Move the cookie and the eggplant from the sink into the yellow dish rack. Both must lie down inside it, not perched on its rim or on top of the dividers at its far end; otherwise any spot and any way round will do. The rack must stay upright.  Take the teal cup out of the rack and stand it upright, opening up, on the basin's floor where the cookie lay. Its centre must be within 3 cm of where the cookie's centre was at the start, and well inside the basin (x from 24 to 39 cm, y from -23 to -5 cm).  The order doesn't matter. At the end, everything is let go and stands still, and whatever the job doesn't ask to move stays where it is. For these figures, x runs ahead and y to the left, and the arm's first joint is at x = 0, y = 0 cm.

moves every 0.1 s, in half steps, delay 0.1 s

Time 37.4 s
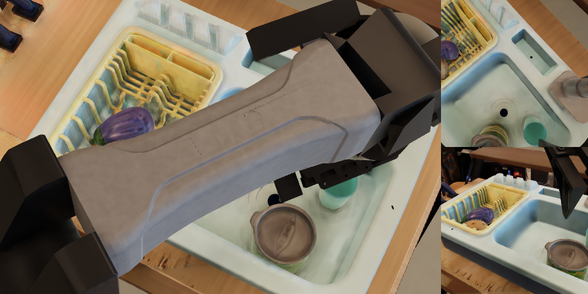C567 R523669315483591539593502537064

R496492502
hold
hold
hold
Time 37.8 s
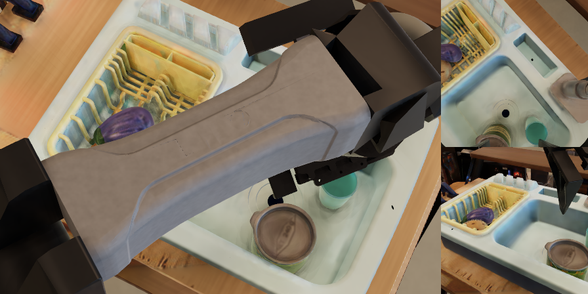C567 R522668315483590539593501537064

hold
hold
hold
hold
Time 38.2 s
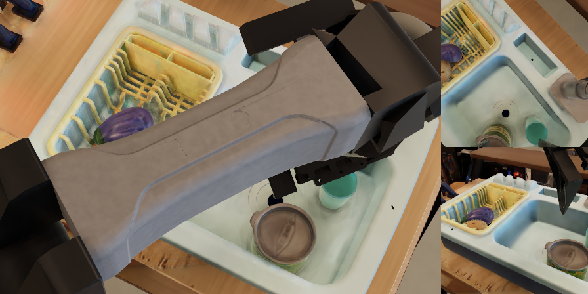C567 R522668315483590539593501537064

hold
hold
hold
hold
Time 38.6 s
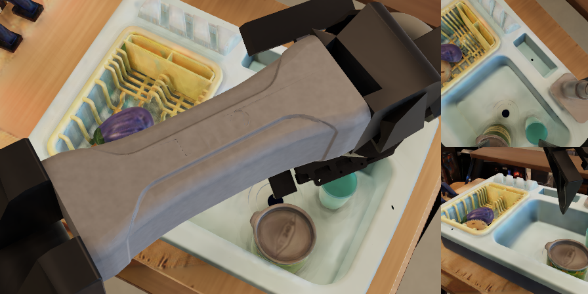C567 R522668315483590539593501537064

hold
hold
hold
hold
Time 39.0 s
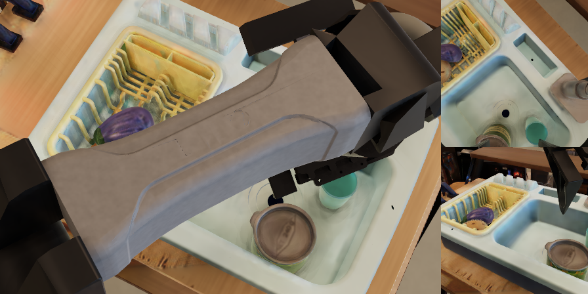C567 R522668315483590539593501537064

done
